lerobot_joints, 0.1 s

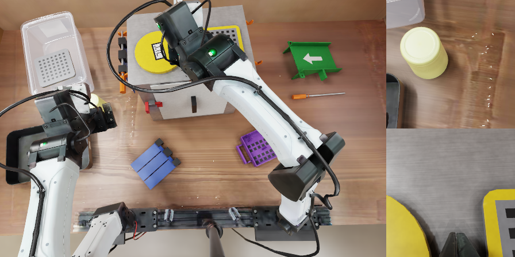R joints 41 116 122 -52 26 26, 454 40 291, 75 7 -66, 8 -100 -2, 0. L joints 11 65 49 -35 1 2, 305 319 178, 62 12 -78, 19 -98 0, 92. Camera 64 30 783, 30 0 -96, -2 -100 -1
{"right_j1.pos": 41.0, "right_j2.pos": 116.5, "right_j3.pos": 122.3, "right_j4.pos": -51.9, "right_j5.pos": 25.8, "right_j6.pos": 26.0, "right_grip.pos": 0, "left_j1.pos": 10.9, "left_j2.pos": 64.6, "left_j3.pos": 48.5, "left_j4.pos": -34.6, "left_j5.pos": 0.6, "left_j6.pos": 2.1, "left_grip.pos": 97}

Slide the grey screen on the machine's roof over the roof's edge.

{"right_j1.pos": 40.1, "right_j2.pos": 113.8, "right_j3.pos": 117.7, "right_j4.pos": -51.1, "right_j5.pos": 25.2, "right_j6.pos": 24.4, "right_grip.pos": 0, "left_j1.pos": 16.5, "left_j2.pos": 75.9, "left_j3.pos": 54.5, "left_j4.pos": -35.7, "left_j5.pos": 6.0, "left_j6.pos": 10.7, "left_grip.pos": 97}
